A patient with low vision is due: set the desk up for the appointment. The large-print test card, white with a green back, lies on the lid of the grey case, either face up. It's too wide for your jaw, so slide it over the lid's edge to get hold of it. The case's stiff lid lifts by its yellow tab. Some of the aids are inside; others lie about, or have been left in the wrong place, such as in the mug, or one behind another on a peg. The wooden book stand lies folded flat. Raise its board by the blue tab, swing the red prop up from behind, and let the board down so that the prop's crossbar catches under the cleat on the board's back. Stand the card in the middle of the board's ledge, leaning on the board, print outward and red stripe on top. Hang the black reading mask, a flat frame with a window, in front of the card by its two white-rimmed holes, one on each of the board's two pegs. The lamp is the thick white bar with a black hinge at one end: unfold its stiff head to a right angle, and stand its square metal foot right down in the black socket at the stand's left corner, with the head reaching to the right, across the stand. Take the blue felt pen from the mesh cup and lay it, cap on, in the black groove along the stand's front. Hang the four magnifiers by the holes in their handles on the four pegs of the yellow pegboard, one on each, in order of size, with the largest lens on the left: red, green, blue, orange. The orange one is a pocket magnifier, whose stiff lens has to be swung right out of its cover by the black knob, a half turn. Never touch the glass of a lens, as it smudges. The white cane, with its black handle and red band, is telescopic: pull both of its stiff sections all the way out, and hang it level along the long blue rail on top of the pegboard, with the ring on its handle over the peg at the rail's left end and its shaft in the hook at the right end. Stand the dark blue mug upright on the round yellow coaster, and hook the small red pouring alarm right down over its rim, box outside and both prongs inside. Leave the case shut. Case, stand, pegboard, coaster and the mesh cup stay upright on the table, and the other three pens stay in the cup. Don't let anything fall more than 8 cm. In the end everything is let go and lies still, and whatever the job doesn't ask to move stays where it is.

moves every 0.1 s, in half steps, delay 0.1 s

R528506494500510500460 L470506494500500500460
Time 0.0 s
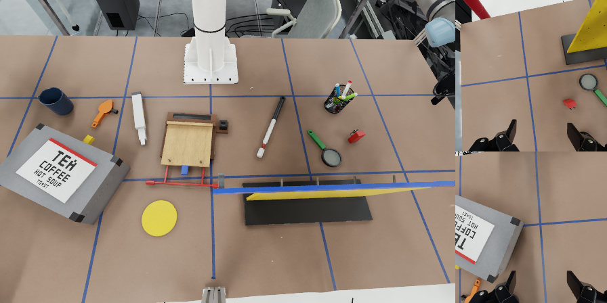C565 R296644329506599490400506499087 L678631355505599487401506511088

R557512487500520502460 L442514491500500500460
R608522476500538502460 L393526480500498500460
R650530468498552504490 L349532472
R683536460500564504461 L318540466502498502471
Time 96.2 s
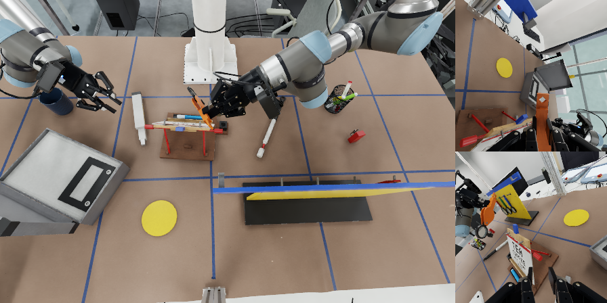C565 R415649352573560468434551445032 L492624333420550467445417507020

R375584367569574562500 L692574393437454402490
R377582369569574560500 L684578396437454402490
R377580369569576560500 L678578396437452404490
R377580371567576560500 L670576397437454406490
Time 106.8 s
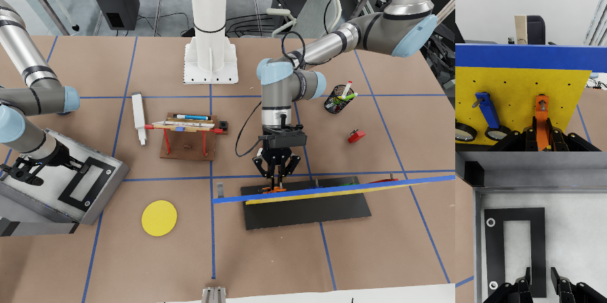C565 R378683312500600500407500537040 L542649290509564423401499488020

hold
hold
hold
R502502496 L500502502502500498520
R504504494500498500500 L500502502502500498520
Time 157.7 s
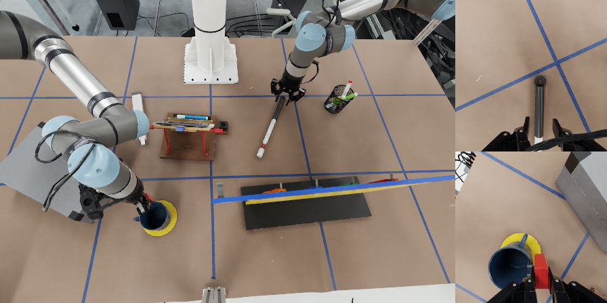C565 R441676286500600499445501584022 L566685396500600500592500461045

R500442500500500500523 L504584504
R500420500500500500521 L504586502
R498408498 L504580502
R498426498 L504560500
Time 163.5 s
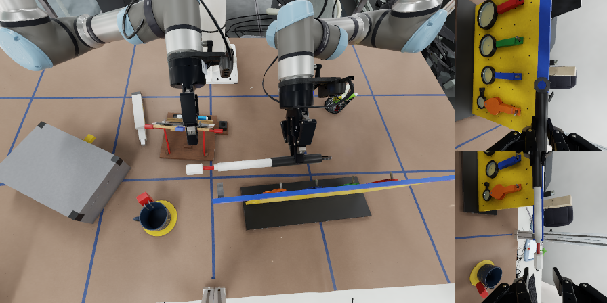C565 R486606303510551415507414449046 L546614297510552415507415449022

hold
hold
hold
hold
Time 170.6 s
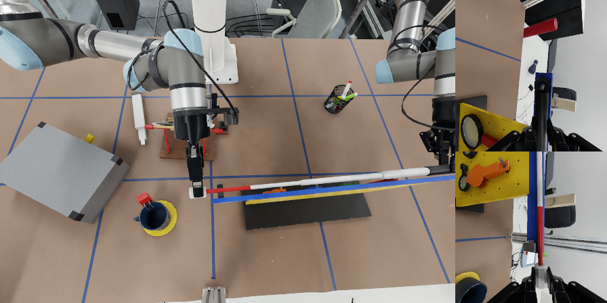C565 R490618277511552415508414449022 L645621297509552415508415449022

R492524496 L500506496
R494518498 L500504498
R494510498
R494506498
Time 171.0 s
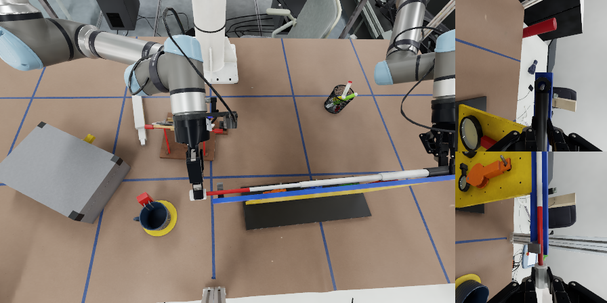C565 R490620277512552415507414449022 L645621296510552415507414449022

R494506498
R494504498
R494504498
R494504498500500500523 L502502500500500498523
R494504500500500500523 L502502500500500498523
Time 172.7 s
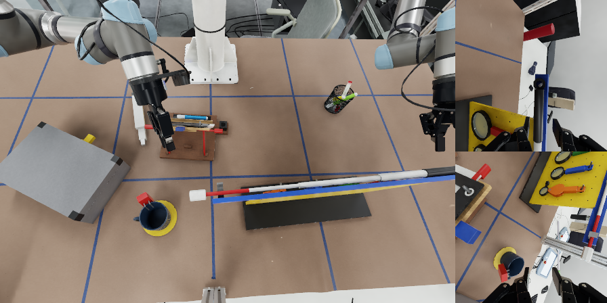C565 R465631313526570434550431447045 L645615306510552415507414449045

R363586659520438545500
R363586659520440545500
R363590659521438547500
R365594657521436547500
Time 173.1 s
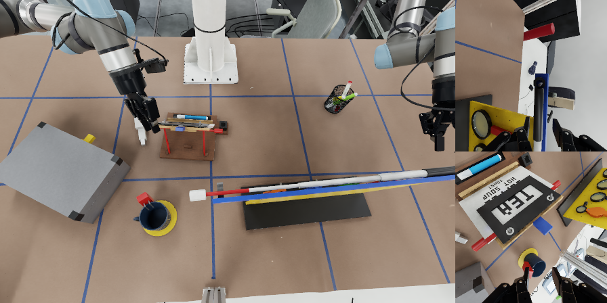C565 R449642332528581448574448458045 L644615307510552415507414449045

R371604655525432547500
R375612653529428548500
R384624648535424548500
R390634646541420550500
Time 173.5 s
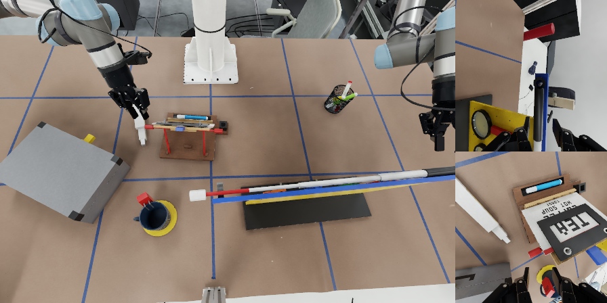C565 R433654350522590464592468477045 L644615307510552415507414449045

R398638637543418548500
R405640629545420549500
R420624608540430542500
R433604590536442534500
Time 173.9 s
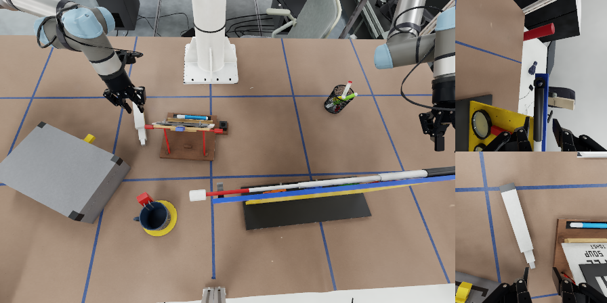C565 R421670367511598486599490506045 L644615307510552415507414449045

R455572562525460523500
R472544538515476515500
R485524521510486509500
R491512510504494504500
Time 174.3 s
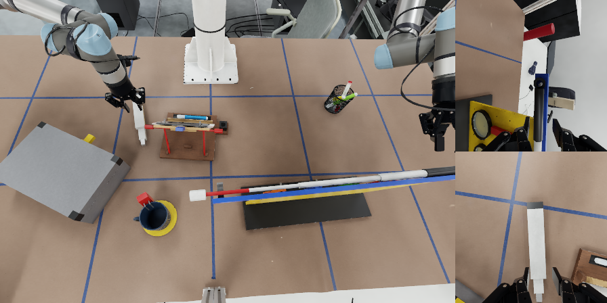C565 R414680376501600499597500525045 L644615307510552415507414449045

R496506506
R498504502
hold
hold
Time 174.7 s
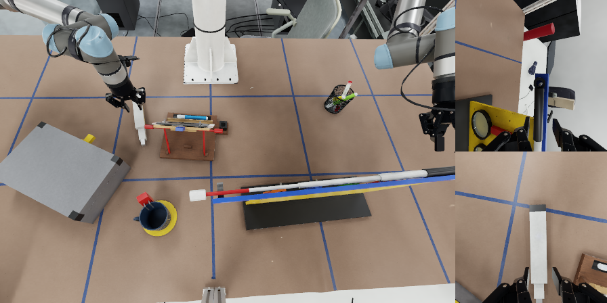C565 R414681376500600500596500526045 L644615307510552415507414449045

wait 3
R500518500500500500513
R500538500500498500513
R500562500500498500513
R500580500500498500513
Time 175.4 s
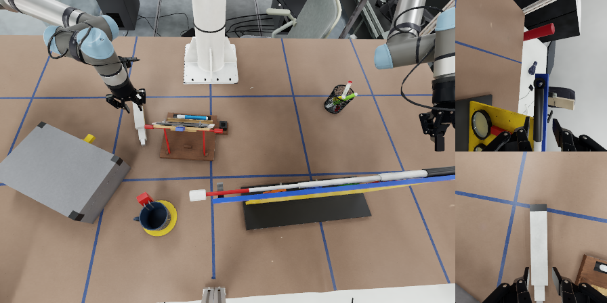C565 R414683376500600500596500527049 L644615307510552415507414449045

R500582500
R502578500
R502556500
R502536500
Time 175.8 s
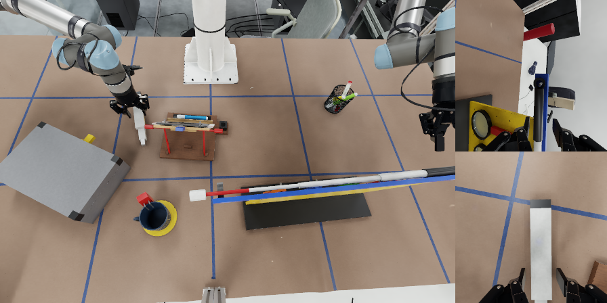C565 R413693376499600500596501527058 L644615307510552415507414449045

R502520500
R502510500
R502502498
hold
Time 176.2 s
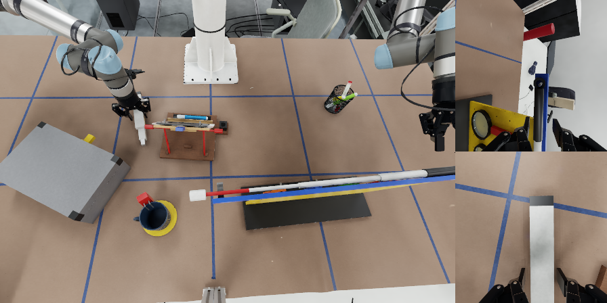C565 R413696376499600500596500527058 L644615307510552415507414449045

R502496500
R500496500
R500496500
hold
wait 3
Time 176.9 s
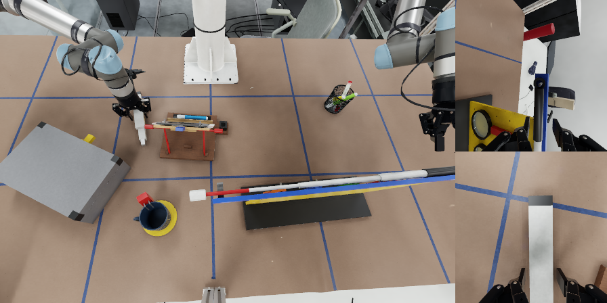C565 R414696376500600500596500527058 L644615307510552415507414449045

hold
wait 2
R500500500500500500460
R500500500500500500460
R500500500500500500460
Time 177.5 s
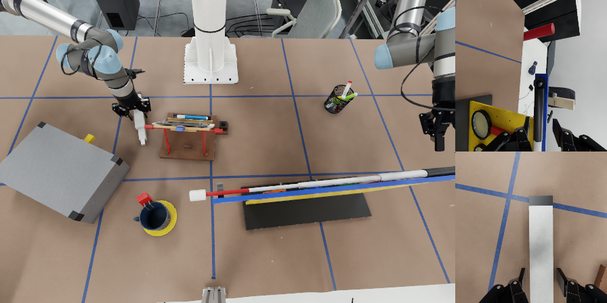C565 R414696376500600500596500527058 L644615307510552415507414449045

hold
R500500500500500500460
R500500500500500500461
R500484500500500500461
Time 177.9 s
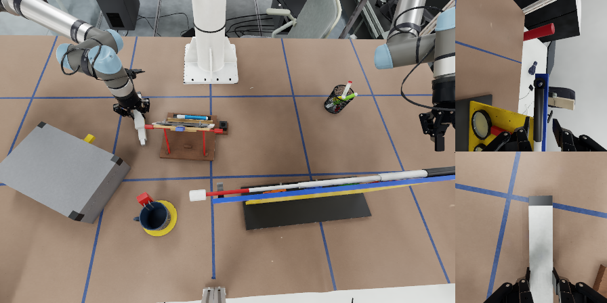C565 R414696376500600500596500527038 L644615307510552415507414449045

R500466500500500500461
R500446500
R500432500
R500432500
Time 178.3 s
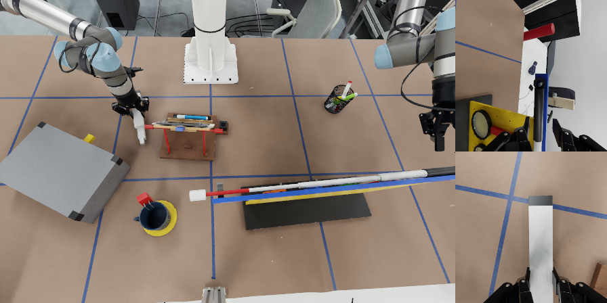C565 R414692376500600500596500527038 L644615307510552415507414449045

R500434500
R500452500
R500468500
R500482500
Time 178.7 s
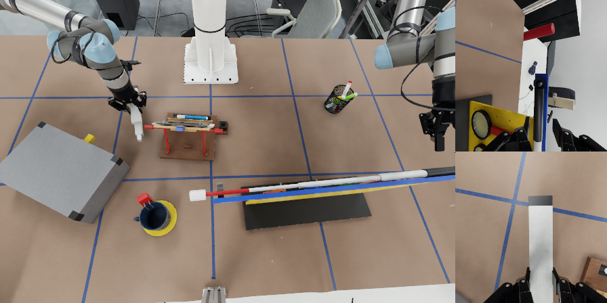C565 R413685376500600500596500527038 L644615307510552415507414449045

R500490500
R500496500
hold
hold
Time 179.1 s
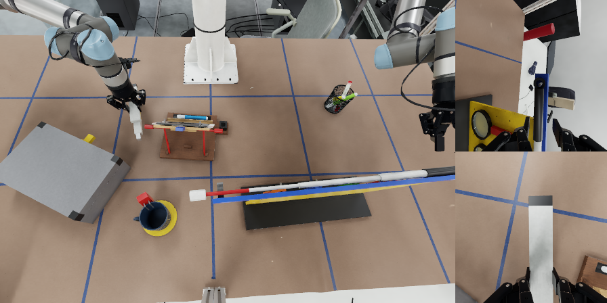C565 R413683376500600500596500527038 L644615307510552415507414449045

hold
hold
hold
hold
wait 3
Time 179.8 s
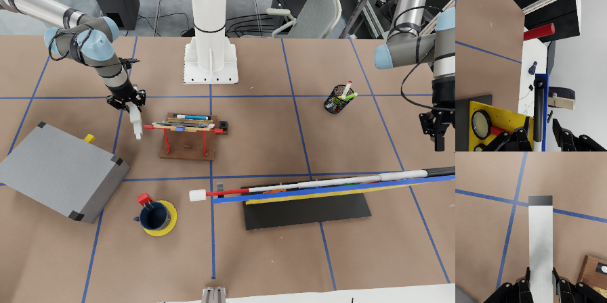C565 R413684376500600500596500527038 L644615307510552415507414449045

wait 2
R520478509498516498490 L471502508504504508500
R537458518494534496490 L443504519507510518500
R569420526490560491490 L396508536512518533500
R594390533487580487490 L355510550518524545500
R617364525487592479490 L322510562521530555500
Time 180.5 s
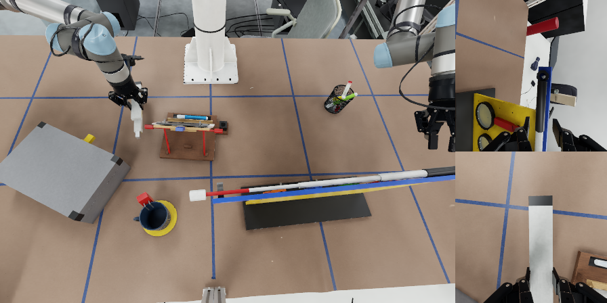C565 R417680378501600498599499515038 L638615308504554416511416446045

R631346515488598471490 L302510569525532563500
R639338492492590462490 L290510574524534567500
R640334472497582454490 L283508576526536568500
R637336444501566444490 L281508578526536570500
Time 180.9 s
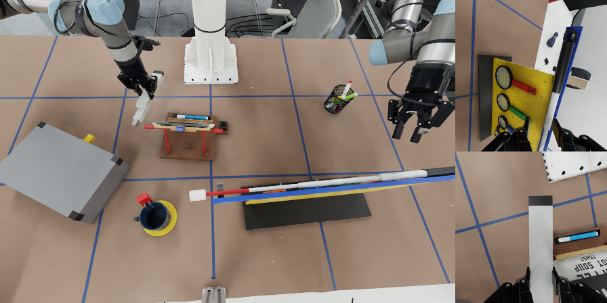C565 R433663380509599491597489477038 L616617316479559422523426437045

R635338419503552438490 L281508580526538570500
R636344399508540432490 L283510580526538570500
R636352387512530429490 L283510580526538570500
R645368382520528427490 L283510580526538568500
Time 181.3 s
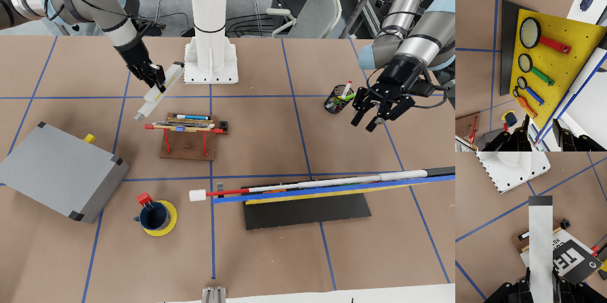C565 R449644371531594487583467454038 L589618325451556434532441426045

R653380380528526427490 L285510580528536568500
R667402387542530430490 L285510580528536568500
R678422394556532433490 L285508580528536568500
R692450407572532438490 L291508579526536568500
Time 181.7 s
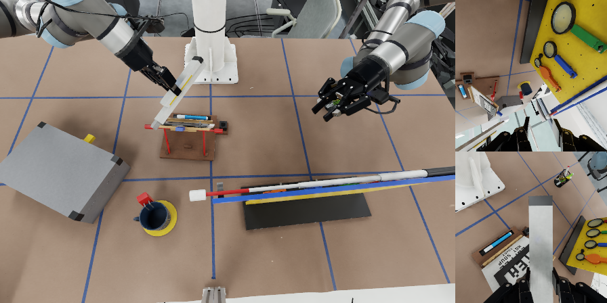C565 R468630358557582492563450440038 L563619334427545449534459415045

R699472417583534443490 L299508577524534565500
R698490429587532449490 L330506565521530555500
R694500439591530453490 L359506554518524545500
R665504451578524462490 L404504537512518531500
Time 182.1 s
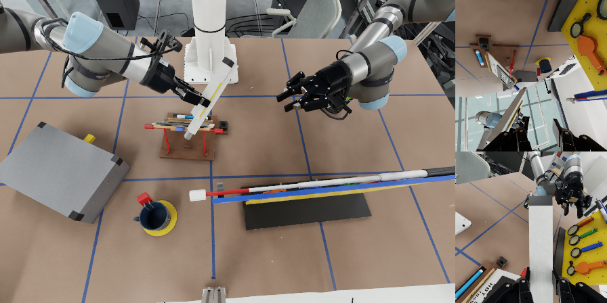C565 R493626347576565506541460418038 L539619343411528464530477407045

R636504462568520468490 L441502523509510519500
R592502475545514478490 L467502512505506510500
R559502487529508488490 L484502505504502506500
R530500494516504493490 L494502504
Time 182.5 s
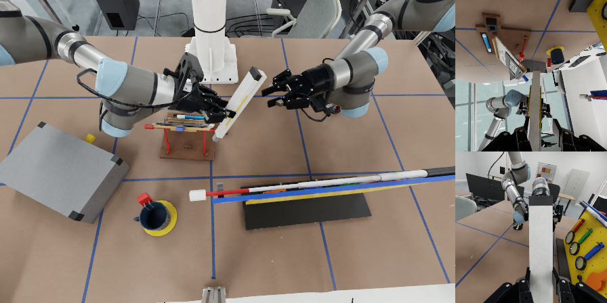C565 R511627341585550515527482406038 L530619347406520470527484405045

R516500497508502496490 L496502502
R508498500
R504498500
hold
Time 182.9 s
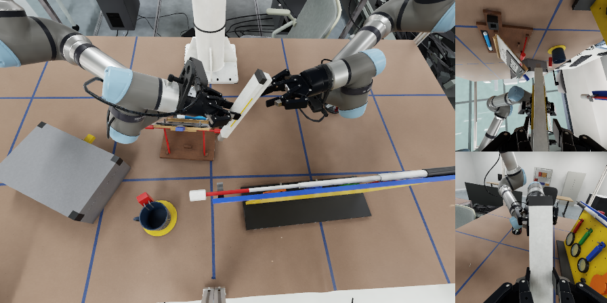C565 R512627341586548516526485405038 L529620347406519471527485405045

hold
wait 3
L484502493500502496500
L466504490502502492500
L445508483504502492500
